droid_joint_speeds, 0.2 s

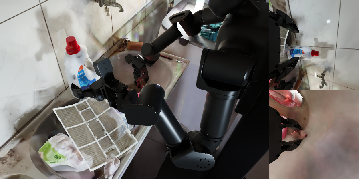R joints -62 -12 105 -48 -145 12 -65, 466 -161 -154, 5 -32 -95, -41 -87 27, 46. L joints 3 17 32 -146 21 69 -30, 480 325 284, 93 -27 -26, -27 -96 1, 105. Camera 1 770 868, 34 -60 -72, -87 -49 0

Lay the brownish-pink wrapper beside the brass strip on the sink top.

[-0.08, -0.15, -0.06, -0.39, -0.02, -0.14, -0.21, 0.99, 0.00, 0.00, 0.00, 0.00, 0.00, 0.00, 0.00, 0.00]
